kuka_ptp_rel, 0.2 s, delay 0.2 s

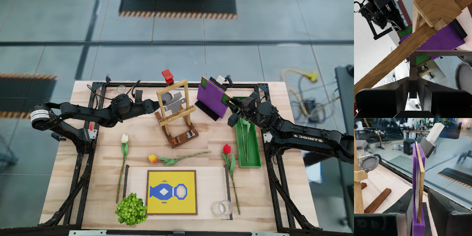R joints -29 41 8 23 13 2, 178 -227 176, 67 72 -17, 73 -68 0, 17. L joints 24 84 28 50 2 -60, 154 79 198, 36 -93 -7, 42 23 -88, 10. Camera -311 7 1040, 42 1 -91, 1 -100 0

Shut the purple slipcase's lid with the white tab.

R: PTP_REL {A1 1.50, A2 -9.09, A3 0.87, A4 -11.20, A5 1.60, A6 0.95}
R: GRIP(0.0)
L: GRIP(0.0)
